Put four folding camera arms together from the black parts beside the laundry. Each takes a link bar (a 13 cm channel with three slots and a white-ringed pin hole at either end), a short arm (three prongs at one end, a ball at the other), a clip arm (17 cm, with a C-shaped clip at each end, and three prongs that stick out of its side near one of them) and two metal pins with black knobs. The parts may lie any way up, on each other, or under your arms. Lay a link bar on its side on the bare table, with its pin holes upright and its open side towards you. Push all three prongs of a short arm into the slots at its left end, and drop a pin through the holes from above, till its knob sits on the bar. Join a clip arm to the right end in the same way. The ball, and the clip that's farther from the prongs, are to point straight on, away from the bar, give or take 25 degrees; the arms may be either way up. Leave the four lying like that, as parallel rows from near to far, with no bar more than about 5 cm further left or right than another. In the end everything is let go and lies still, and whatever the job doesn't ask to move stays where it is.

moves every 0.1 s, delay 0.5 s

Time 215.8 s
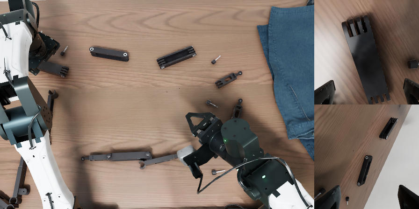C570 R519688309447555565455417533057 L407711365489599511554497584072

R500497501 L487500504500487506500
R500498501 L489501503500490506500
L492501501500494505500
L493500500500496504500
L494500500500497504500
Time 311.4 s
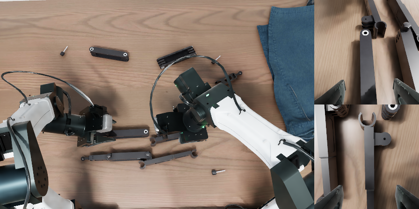C570 R511709306468595494482500598052 L463710308579561499500498400051

hold
hold
R497504500 L502505499499501501500
R494508500499499501500 L504509498498501501500
R496514496497499500500 L507511495497502501500
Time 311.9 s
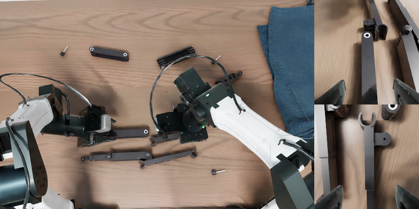C570 R511709306468595494482500598052 L463709308581559501502499400051

R500520492495499498500 L509511492495502501500
R500524491494500498500 L510511493496501501500
R499526493494500498500 L510512496496501501500
R499526494495500498500 L509512497496500501500
R499524494495501498500 L509511497496500500500
R500521493495501498500 L508508496496500500500
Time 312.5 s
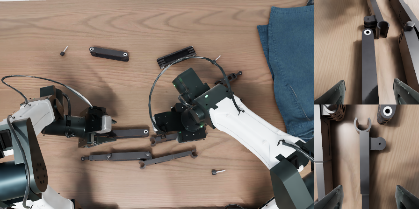C570 R510709307467594496481497598052 L463712308581559501501499400051

R500520495495501498500 L508507498497500500500
R500519496496501498500 L507506501499500500500
R499519497496501498500 L507506502
R499519496496501498500 L507506501498499500500
R500517496496501498500 L506503500
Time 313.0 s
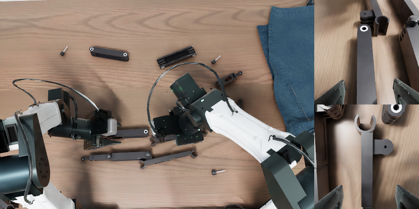C570 R509715307467594496480497598052 L466717307581559499501498400051

R502515495495501498500 L505501498
R503513495495501498500 L505500498
R503512495496501498500 L505500498
R503512495496501498500 L504500498
R503512496496501498500 L504500498
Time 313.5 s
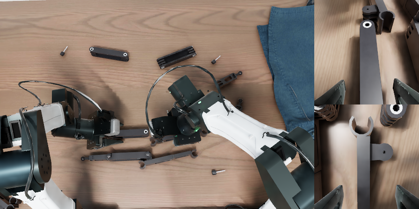C570 R507718307466594497480496598052 L467720308581559501501500400051

R502510497496501498493 L503500499499500500493
R501506498498501499493 L502500499499500500493
R500502499499500500486 L501499500500500500486
R500500500500500500486 L500499500500500500486
R500500500500500500486 L500499500500500500486
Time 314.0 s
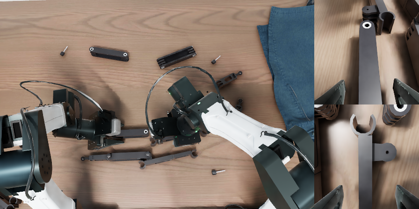C570 R508719307467594496481498598052 L468720308581559500502498400051

R500500500500500500486 L500499500500500500486
R500500500500500500486 L500499500501500500486
R500500500500500500487 L500499501501500500487
R500500500500500500489 L500500500500500501489
R500500500500500500492 L500500500500500501493
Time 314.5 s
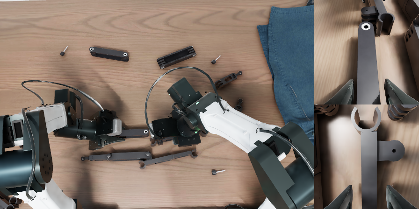C570 R508721306468595494481500598032 L468720308581559500502497400030

R500500500500500500493 L500500500501500501493
R500500500500500500495 L500500500501500501493
R497494500500500501495
R494489500501499501490
R493491498501500500490
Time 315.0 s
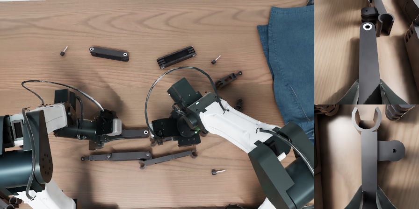C570 R508721306468594494481500598011 L468720308581559500502497400019

R491492497501500499490
R492493498501501499490
R495493502
R497493504
R497493505
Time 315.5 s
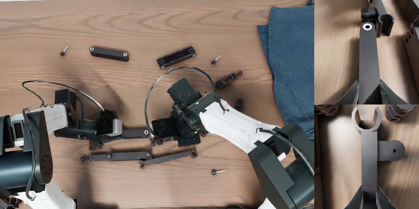C570 R508721306468594493481500598011 L469720307581559500502497400019

R498493505
R498493505
R498493505
R497494505
R497495504
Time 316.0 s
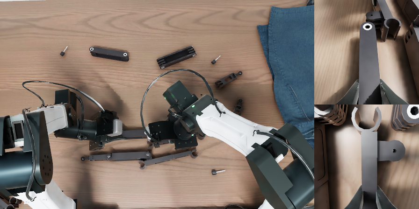C570 R506721304468595492482502598011 L469720307581559500502497400019

R498496502
R499497501
R499497500
R499497500
R499497501
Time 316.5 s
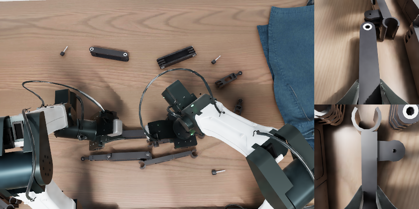C570 R506720305470595494482501598011 L469720307581559500502498400019

R499497501
R499497500
R499498500
hold
hold
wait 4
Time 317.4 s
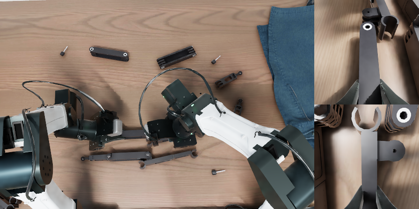C570 R505719305469595495482500598011 L469720307581559500502498400019

hold
R496501501
R493501503500500501490
R492501503
R492503502499500501490
R492505501
R494506500
R497508499497501500490
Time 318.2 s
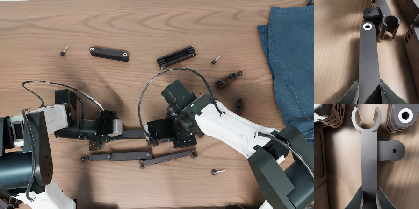C570 R505719305469595494482500598011 L469720307581559500502498400019

R497509499497501500490
R498510499497501500490
R498511499
R498512499
R498512499
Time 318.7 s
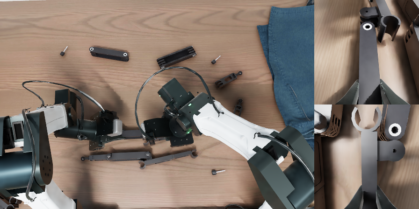C570 R503718306468595496481498598011 L468720307581559500502498400019

R498513499
R497514500
R497514500
R497513500
R497512499
R498511499
R500510498
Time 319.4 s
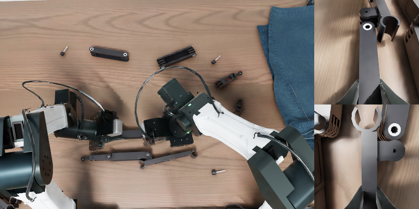C570 R503718306468595496482498598011 L468720307580559500502498400019

R502509497
R504509497
R504509497
R504509497
R504509497
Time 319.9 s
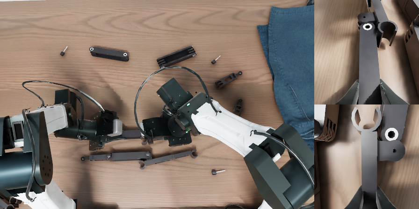C570 R501719307466594495482499598011 L468720307580559500502498400019

R504509497
R504509497
R504509497
R504509497
R505505499500500499490
R505501500501501500490
R508501498
R511502498500502499490
R512501497
R511503497
R510506496499501497490
R510505496499501497490
R511505497499501497490
R511505497499501497490
R510505497499501497490
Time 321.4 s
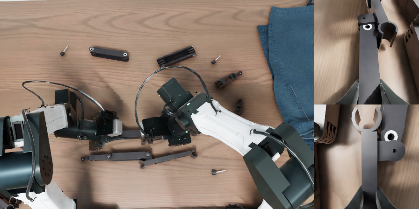C570 R501719307465593495482499598011 L468720307580559500502498400019

R510505497
R510505497500501497490
R509505496
R509505496
R508504496
R507503497
R507503498
R506503499
R505503500
R505503499
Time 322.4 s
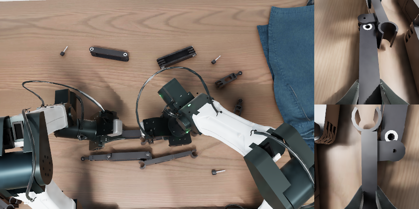C570 R501719306464593495482498598011 L468720307580559500502498400019

R505503500
R504503500
R504503500
R504503500
R504503500
R504503500
R504503500
R504503500
R507500500500501498490
R510498500501502499490
R509498500
R505498501
R494491506502500503490
R493491506502500504490
R493494506502500503490
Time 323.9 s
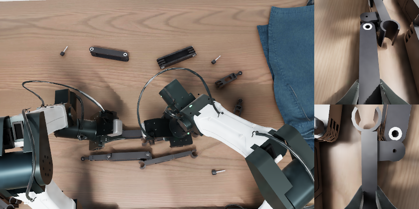C570 R502719306464593495483499599011 L468720307580559500502498400019

R493496506501500503490
R493497506
R493496506
R493496505
R493496506
R493496506
R493496506
R494496505
R494497505
R495497505
R495497504
R496497503
R496497502
R497497502
R497497502
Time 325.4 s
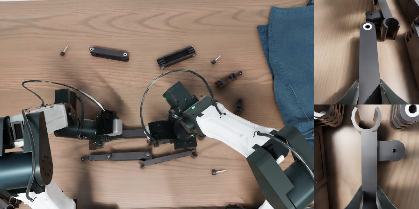C570 R506721304468595494484501599011 L468720308580560500502498400019

R497498501
R497498501
R498498501
R498498500
R498498500
R498498500
R498498500
R499498500
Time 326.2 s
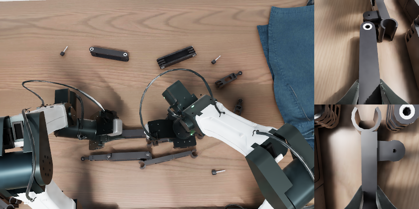C570 R505721305468595494485501599011 L468720308580560500502498400019

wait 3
R496498501500499500490
R493498502500498500490
R491498501500497500490
R496502498498498499490
R496503496498498498490
R496503495499498498490
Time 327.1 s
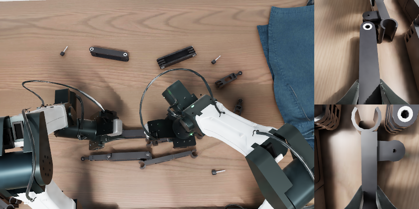C570 R505721305467594494484500599011 L468720308580560500502498400019

R496503495
R498503495
R498503495
R498504495
R498505495
